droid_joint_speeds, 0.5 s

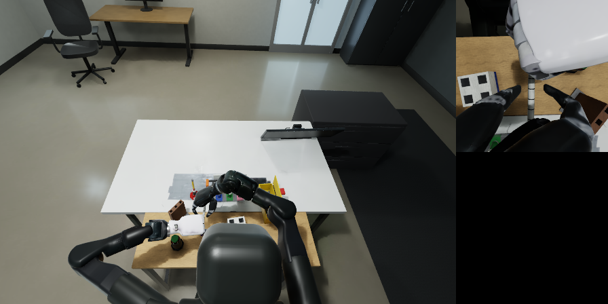R joints -91 -12 63 31 15 -20 54, 372 138 234, -34 -1 -94, -2 100 0, 30, tips 5 96 177, 6 145 193, -8 97 125, -27 96 127, -46 98 126. L joints -59 74 -63 -33 37 -20 4, 309 134 204, 0 -35 -94, 2 -94 35, 10, tips 36 103 155, 39 140 164, 39 104 106, 57 107 99, 74 111 95. Camera -47 37 1144, 66 0 -75, 3 -100 3

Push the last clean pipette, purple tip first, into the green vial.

[0.08, -0.01, 0.03, -0.08, -0.05, 0.05, -0.06, 0.98, 0.000, 0.007, -0.003, 0.001, -0.014, -0.003, 0.000, 0.000, 0.000, 0.000, 0.000, 0.000, 0.000, 0.000, 0.000, -0.09, 0.03, -0.15, -0.02, 0.02, 0.08, 0.07, 0.99, 0.000, 0.000, 0.000, 0.000, 0.000, 0.000, 0.000, 0.000, 0.000, 0.000, 0.000, 0.000, 0.000, 0.000, 0.000]
